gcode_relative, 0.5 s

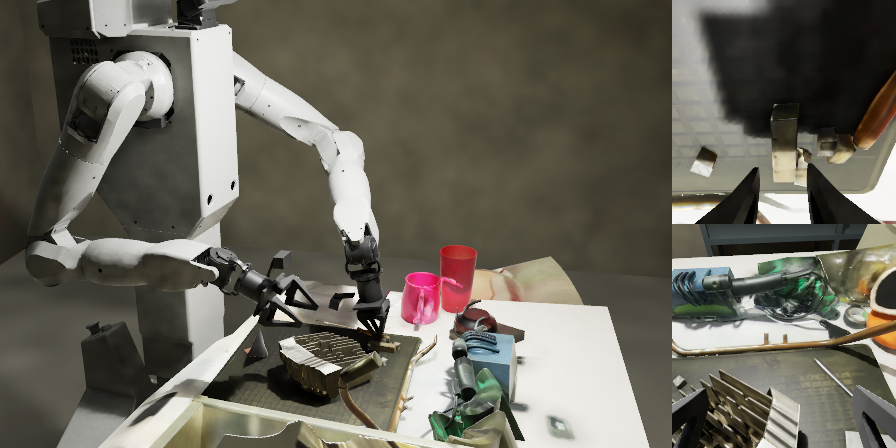R 447 -247 199, 93 0 -36, 0 -100 1, 89. L 538 -6 49, 21 0 -98, -3 100 -1, 29. Camera 997 -1600 931, -31 88 -34, 94 34 0

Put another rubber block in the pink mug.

T2 G91 G1 X-1.0 Y-2.1 Z-22.1 A0.4 B-0.3 C-1.1 S32.7
